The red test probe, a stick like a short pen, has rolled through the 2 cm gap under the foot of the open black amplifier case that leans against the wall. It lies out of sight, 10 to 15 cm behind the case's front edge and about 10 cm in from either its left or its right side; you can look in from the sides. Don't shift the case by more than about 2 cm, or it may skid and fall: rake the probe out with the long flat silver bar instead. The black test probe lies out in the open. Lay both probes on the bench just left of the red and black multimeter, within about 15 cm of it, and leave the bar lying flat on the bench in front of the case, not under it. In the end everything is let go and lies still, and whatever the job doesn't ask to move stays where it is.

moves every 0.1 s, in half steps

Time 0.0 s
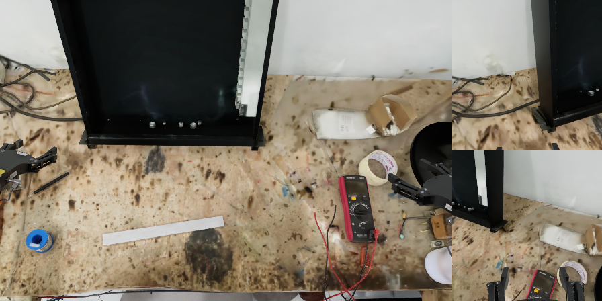C564 R598643313465557574591503541071e601648201 L412678333518561577597500477071e417665208

R493508513496502502500
R487514526494502503500
R473526549488502505495
R465536568483504508495e530484555
R454542583481504510493e526486576
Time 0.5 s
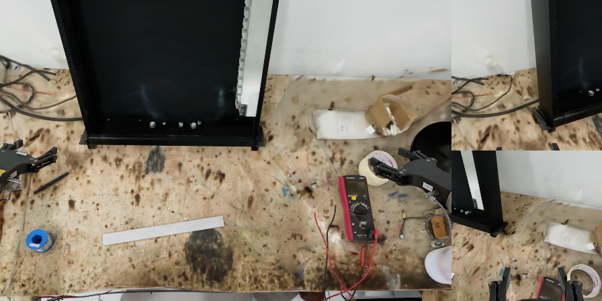C564 R593650324464563569592513536066e604646210 L412678333518561577597500477071e417665208

R455548587477506510495
R449546592477506512493
R459552591475508509495
R459552593475508509494
R460546595477506508500
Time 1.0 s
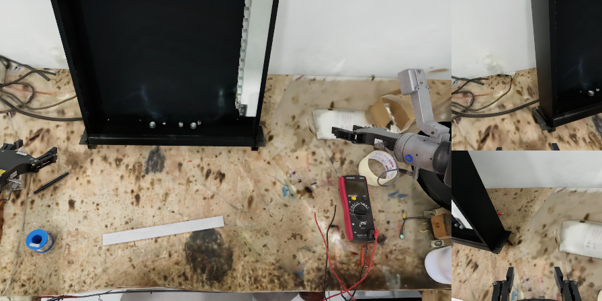C564 R580665347461573556592531525056e610637233 L412678333518561577597500477071e417665208

R458540597479506508493
R454538597479508510495
R450538598479508512493
R450538598479508512495
R451534592481508512494
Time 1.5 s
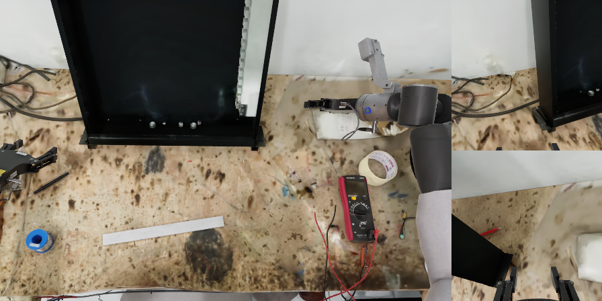C564 R569679370457579543590543510046e600631261 L412678333518561577597500477071e417665208

R455530585483506510500
R464520564487504507500
R475508545492504505500
R490500523
R495498509e495482511
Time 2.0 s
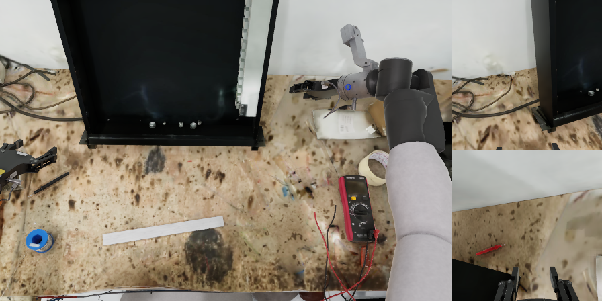C564 R563683381454580537587549503044e587623277 L412678333518561577597500477071e417665208

Re502488504
R510500499
R506498499
R502500500
hold
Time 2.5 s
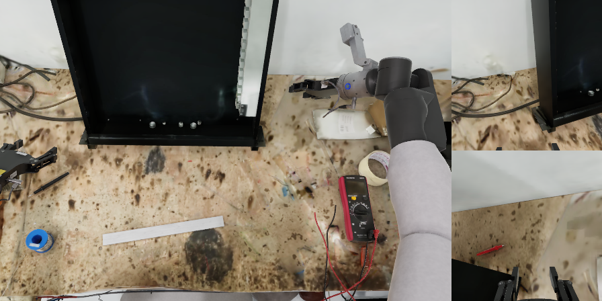C564 R563683381454581537587548503044e588623277 L412678333518561577597500477071e417665208

hold
hold
hold
R500500484502496496500
R500500466501492492500
R499508430503486486500
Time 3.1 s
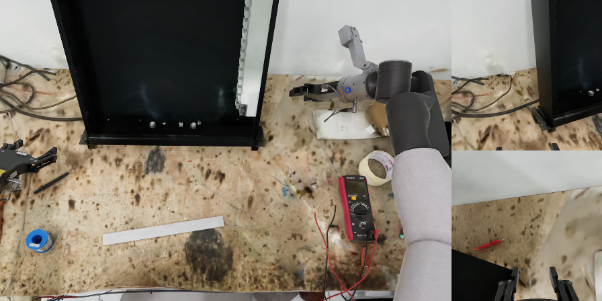C564 R563683377457582537590544507044e592625272 L412678333518561577597500477071e417665208

R498512404506482479500
R498518382505478475500
R501520371505476471500e578498403
R499518371505474471500
R497520374505474473500
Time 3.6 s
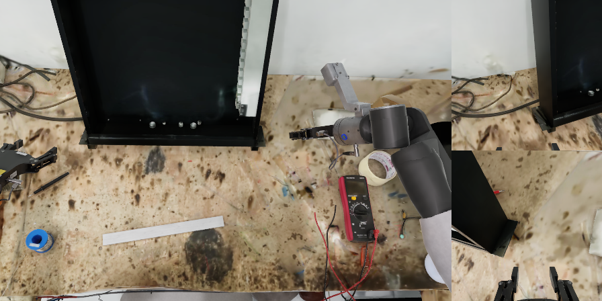C564 R562685348469588535594522528044e610627251 L412678333518561577597500477071e417665208

R484520385506472479500
R479520394506468481500
R468520407506462485500e532452458
R459522416505458489500e523456473
R449518435506454495500
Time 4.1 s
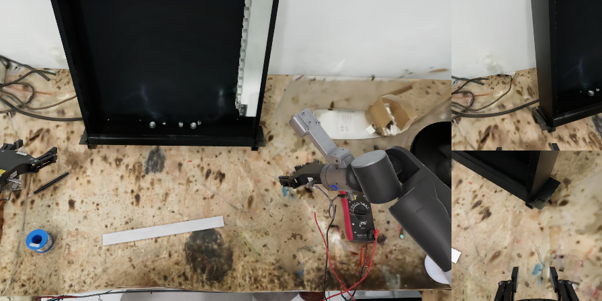C564 R553690325469590532580507559044e618618239 L412678333518561577597500477071e417665208

R438516446506448501500
R433518453504446504500
R431520457504444504500
R426518462505442506500
R426518462505444506500
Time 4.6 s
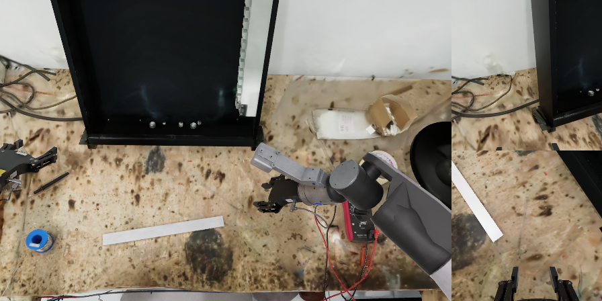C564 R536694312454587516540505592044e617619242 L412678333518561577597500477071e417665208

R426518464505444506500
R424518462505444508500
R424518464505446508500
R426518464505446506500
R439528472504460504500e463540534
